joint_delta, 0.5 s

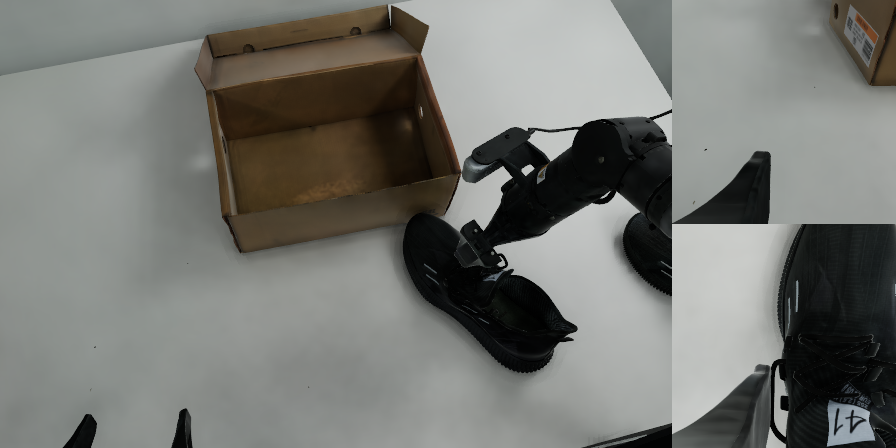R joints 10 85 -64 18 62 -21, 296 -192 143, 11 25 -96, 40 -90 -19, 100. L joints -16 -4 1 0 25 -6, 168 262 132, 91 -20 -36, -18 -98 8, 100. Camera 40 67 810, 42 -10 -90, -22 -98 0

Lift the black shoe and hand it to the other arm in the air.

R549636470458537538500
